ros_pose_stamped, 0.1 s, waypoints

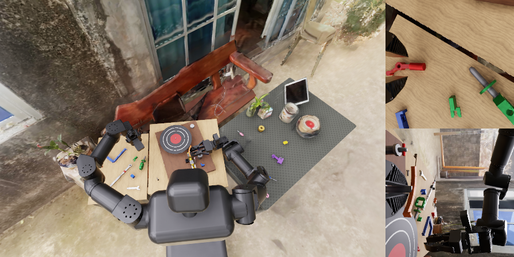R 384 -25 124, -25 97 0, 97 25 0, 10. L 516 345 73, 12 7 -99, -51 86 0, 28. Camera -93 -20 1300, 49 -3 -87, -9 -100 -2
right_pose: {position: {x: 0.3836, y: -0.0246, z: 0.1239}, orientation: {x: -0.433, y: -0.559, z: -0.434, w: 0.559}}
right_gripper: {position: 0.0099}
left_pose: {position: {x: 0.5161, y: 0.3454, z: 0.0733}, orientation: {x: -0.263, y: 0.962, z: 0.020, w: 0.067}}
left_gripper: {position: 0.0282}

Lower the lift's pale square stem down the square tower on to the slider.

right_pose: {position: {x: 0.3836, y: -0.0246, z: 0.1178}, orientation: {x: -0.433, y: -0.559, z: -0.434, w: 0.558}}
right_gripper: {position: 0.0000}
left_pose: {position: {x: 0.5166, y: 0.3466, z: 0.0729}, orientation: {x: -0.265, y: 0.962, z: 0.020, w: 0.068}}
left_gripper: {position: 0.0277}
